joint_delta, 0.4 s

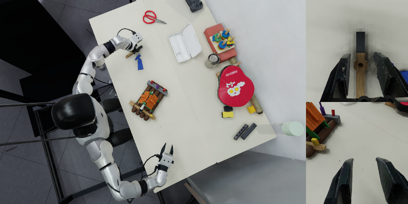R joints -39 -92 77 14 86 -33 50, 293 -248 120, 59 72 -37, 77 -63 0, 30. L joints -58 67 -49 51 -79 51 -5, 349 384 27, 49 13 -86, 26 -97 0, 32. Camera 240 -160 1040, 7 17 -98, 93 -37 0

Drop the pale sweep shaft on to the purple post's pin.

R500500500500500500500501 L479452474585543471452468
